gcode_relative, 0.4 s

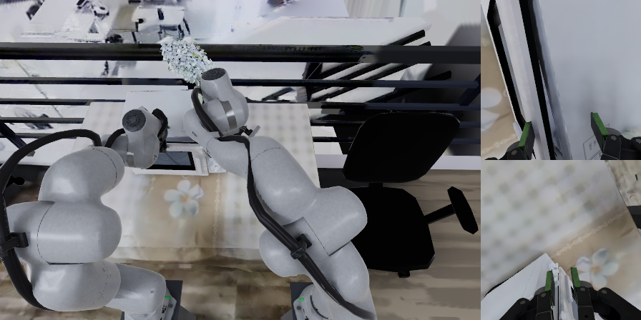R 475 24 328, -4 -10 -99, -90 43 0, 26. L 575 286 270, 49 -1 -87, 87 -1 49, 75. Camera -140 -28 1201, 55 1 -84, 2 -100 0

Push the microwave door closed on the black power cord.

T2 G91 G1 X4.4 Y0.1 Z2.3 A-0.1 B-0.1 C1.6 S73.8
